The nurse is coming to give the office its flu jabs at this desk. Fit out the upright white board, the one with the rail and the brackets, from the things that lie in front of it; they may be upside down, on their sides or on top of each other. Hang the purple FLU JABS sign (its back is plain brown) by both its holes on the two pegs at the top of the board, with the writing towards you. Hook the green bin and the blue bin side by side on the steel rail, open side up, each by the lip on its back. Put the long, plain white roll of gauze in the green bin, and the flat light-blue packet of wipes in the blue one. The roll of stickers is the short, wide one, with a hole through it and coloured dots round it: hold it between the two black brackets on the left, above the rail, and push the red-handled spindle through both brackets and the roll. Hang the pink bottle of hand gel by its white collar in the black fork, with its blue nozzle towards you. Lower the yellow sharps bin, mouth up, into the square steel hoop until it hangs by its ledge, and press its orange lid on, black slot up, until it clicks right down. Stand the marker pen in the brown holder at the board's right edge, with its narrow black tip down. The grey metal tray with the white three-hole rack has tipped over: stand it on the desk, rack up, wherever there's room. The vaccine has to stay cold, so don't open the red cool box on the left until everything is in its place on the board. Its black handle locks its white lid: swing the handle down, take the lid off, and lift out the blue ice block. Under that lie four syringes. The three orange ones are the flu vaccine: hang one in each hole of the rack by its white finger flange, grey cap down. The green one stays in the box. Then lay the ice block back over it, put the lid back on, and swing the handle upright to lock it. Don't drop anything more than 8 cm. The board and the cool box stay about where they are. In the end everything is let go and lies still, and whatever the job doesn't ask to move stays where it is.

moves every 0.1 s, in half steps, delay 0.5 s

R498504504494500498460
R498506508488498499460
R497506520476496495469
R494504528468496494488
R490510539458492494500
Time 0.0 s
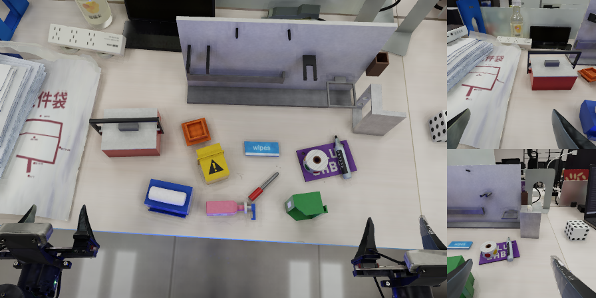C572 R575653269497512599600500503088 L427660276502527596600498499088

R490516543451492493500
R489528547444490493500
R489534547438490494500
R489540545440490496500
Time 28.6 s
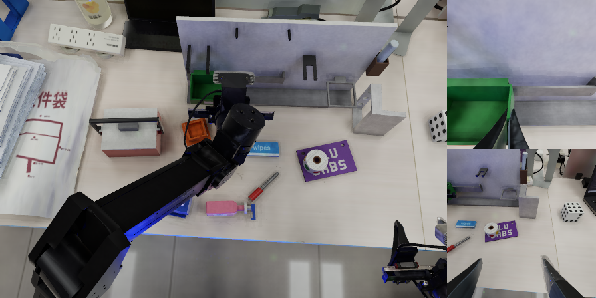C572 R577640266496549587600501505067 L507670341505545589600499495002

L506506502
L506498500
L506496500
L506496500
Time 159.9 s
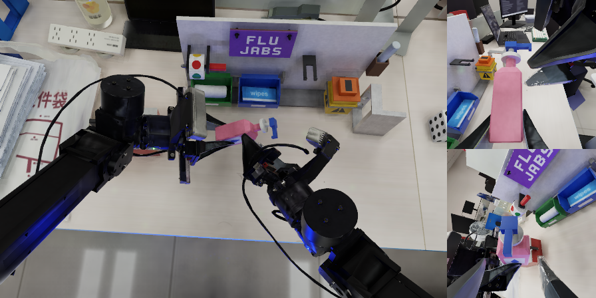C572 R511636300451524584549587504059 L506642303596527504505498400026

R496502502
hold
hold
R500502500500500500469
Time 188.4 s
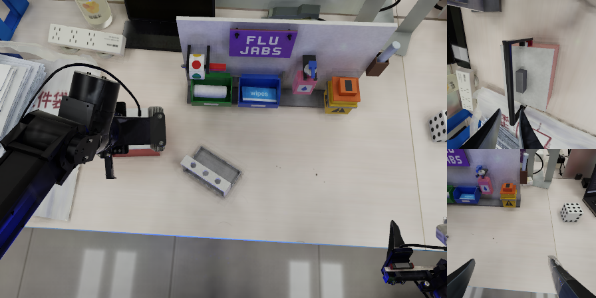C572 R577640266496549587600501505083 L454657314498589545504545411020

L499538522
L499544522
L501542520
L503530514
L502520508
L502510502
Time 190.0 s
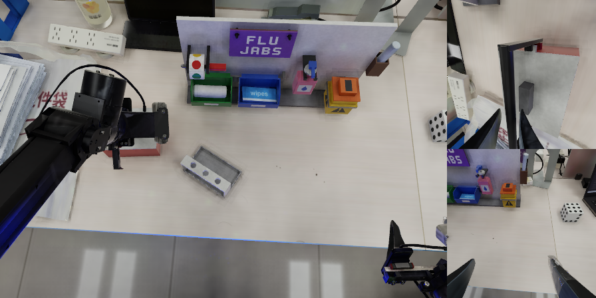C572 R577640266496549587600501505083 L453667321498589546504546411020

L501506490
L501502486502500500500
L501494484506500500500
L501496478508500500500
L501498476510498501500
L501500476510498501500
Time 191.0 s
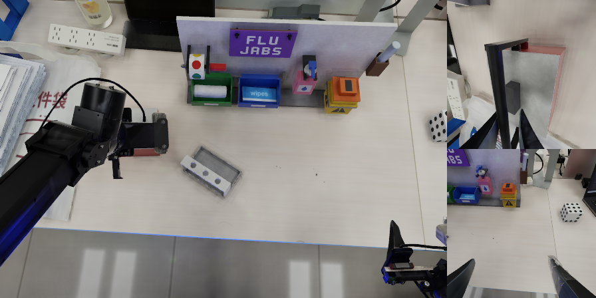C572 R577640266496549587600501505083 L453670316498588548503548412020

L501514480512498499500
L501516484512498499500
L501518486512498499500
L501518488512498499500
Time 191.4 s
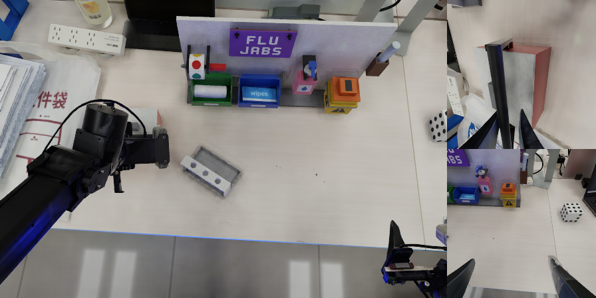C572 R577640266496549587600501505083 L453672310497585552503552415020

L502518492512498499500
L502518496512498499500
L502516498512498499500
L500516500510498499500
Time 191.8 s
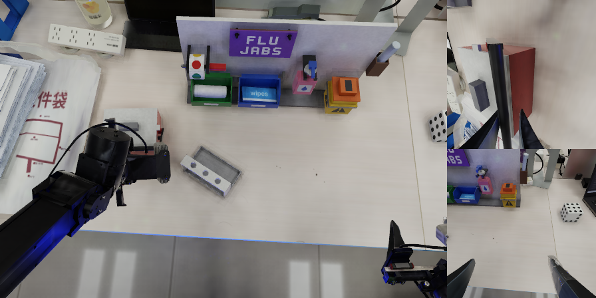C572 R577640266496549587600501505083 L454676306497582557503557418020

L500516500508498500500
L500510500
hold
L502488494
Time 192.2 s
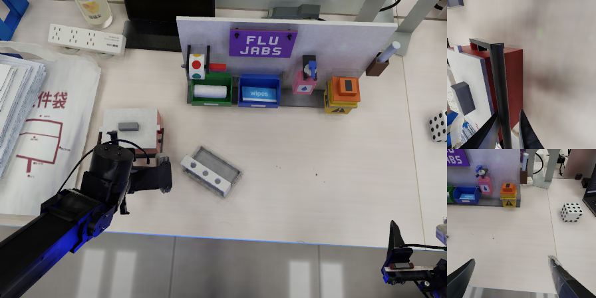C572 R577640266496549587600501505083 L454681304497578562503562422020

L501476484
L500462474
L498458468
L496466470
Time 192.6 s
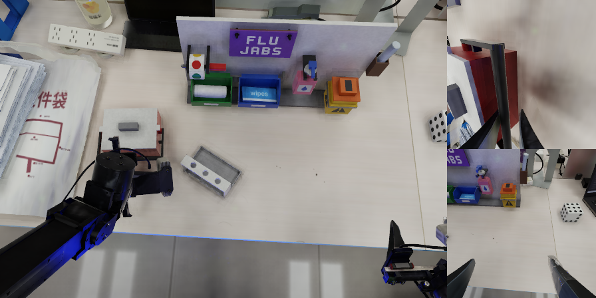C572 R577640266496549587600501505083 L454683304498577564503564424020

L495476478
L495488488
L496494496
L498496500
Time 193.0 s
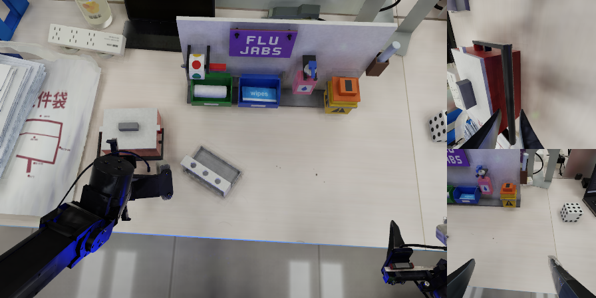C572 R577640266496549587600501505083 L455677300498576565503565424020

L498496500
L498496500
L498496502
L498496502
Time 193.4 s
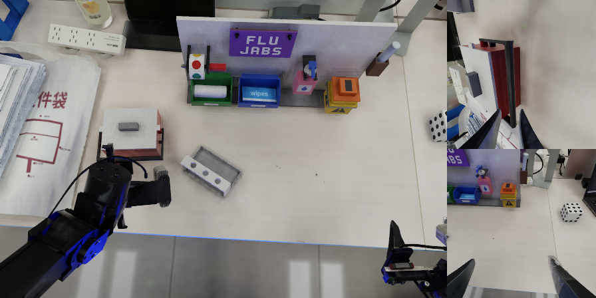C572 R577640266496549587600501505083 L454674297498577564503564423020

hold
hold
L500496506501490490540
L501494510501480482540
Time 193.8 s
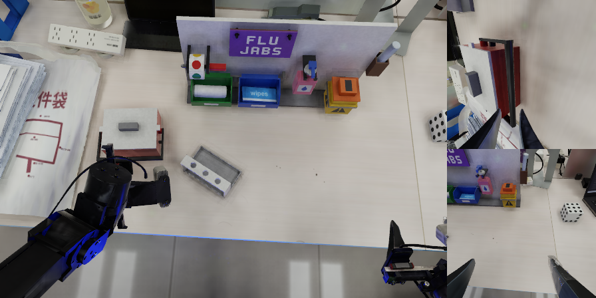C572 R577640266496549587600501505083 L454674297497576564503564424020

L501488518504460464532
L499488522503446450514
L500486526504436440505
L500484530504432434500
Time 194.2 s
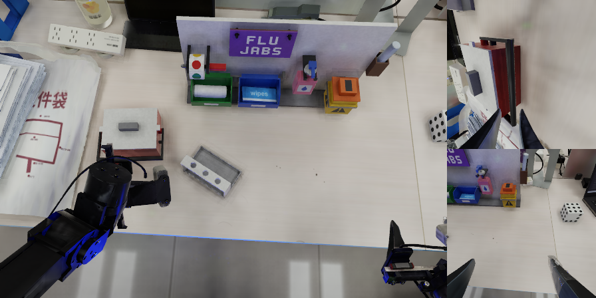C572 R577640266496549587600501505083 L454674297497576565506565424033

L502484530504430430500
L500484530504428430500
L500486530504430430500
L500486530506430430500
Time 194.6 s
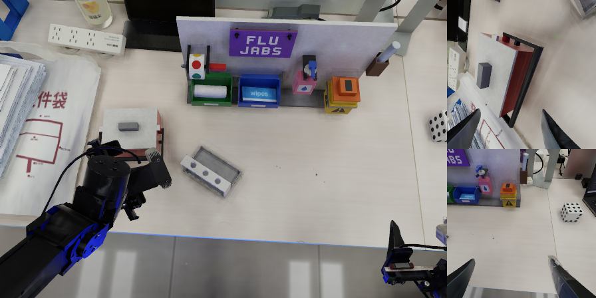C572 R577640266496549587600501505083 L454670302497575566544560434066

L502488526504440438500
L501488524505448446500
L501492516504466464500
L501496510503480478500
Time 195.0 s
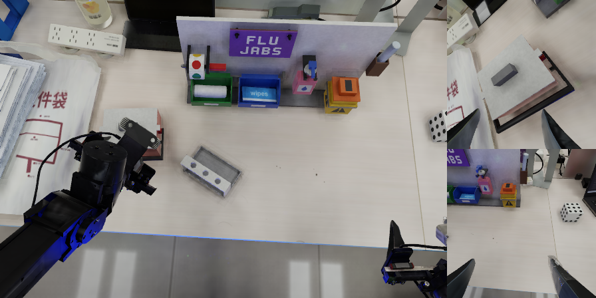C572 R577640266496549587600501505083 L453666308499573568588533466066

L500498506501490490500
L500498506502496494500
L500500504
hold
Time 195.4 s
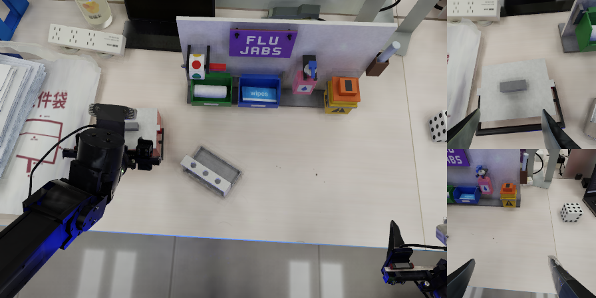C572 R577640266496549587600501505083 L453664312499572570600503498066

hold
hold
hold
hold
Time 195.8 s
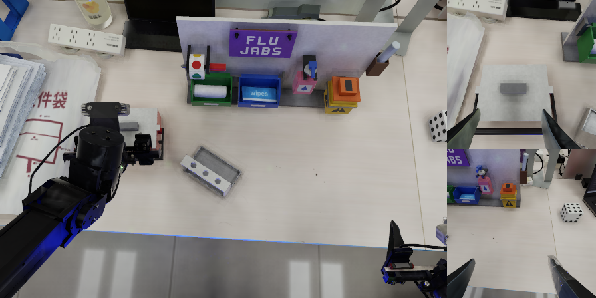C572 R577640266496549587600501505083 L453664312499571570600498503066

hold
hold
L498508508
L499516514
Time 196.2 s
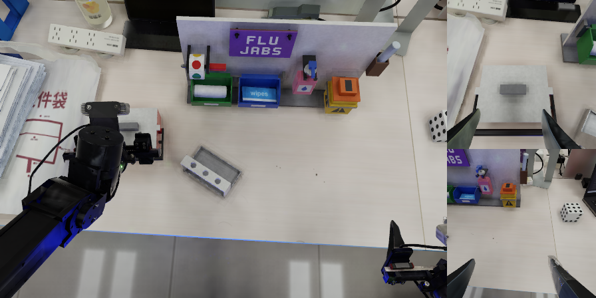C572 R577640266496549587600501505083 L453664313500571570600498503066

L497528524498500502500
L500530534
L500530538
L500526538
L500518530
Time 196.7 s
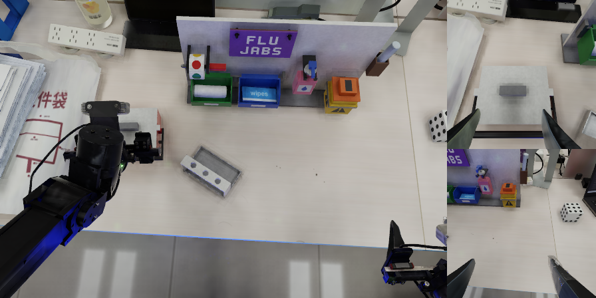C572 R577640266496549587600501505083 L452666314500571570600498503066

L501510520
L503500512
L502496506
L502496502
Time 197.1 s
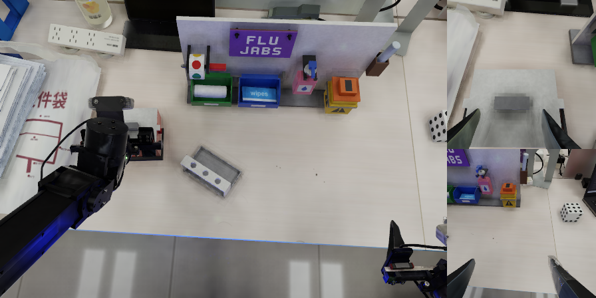C572 R577640266496549587600501505083 L452673320499572569600499503066

hold
hold
hold
hold
